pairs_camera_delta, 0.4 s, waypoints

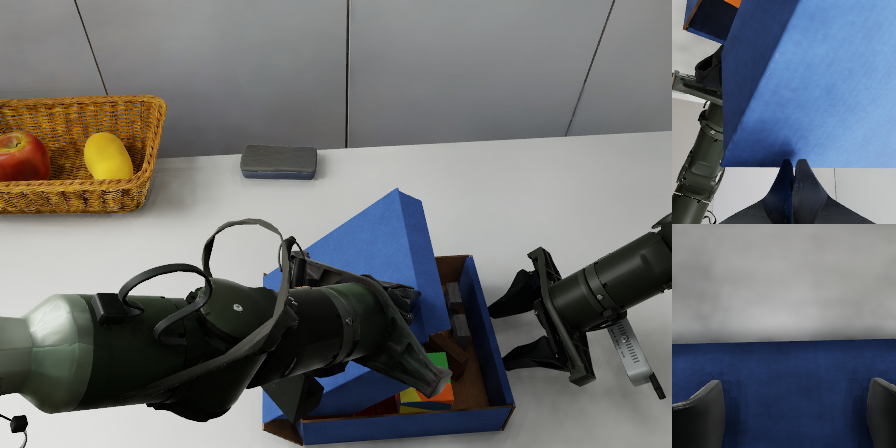R 197 133 704, -67 52 53, 5 75 -66, 63. L 59 73 542, 60 -1 80, -68 -54 50, 0. Camera 652, 0 -66 -75

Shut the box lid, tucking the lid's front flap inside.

R: position x=-1 y=+0 z=-1 rotation rx=+0.0 ry=-0.1 rz=+0.0 grip=+1 | L: position x=+45 y=+26 z=+44 rotation rx=-2.9 ry=-5.0 rz=+1.9
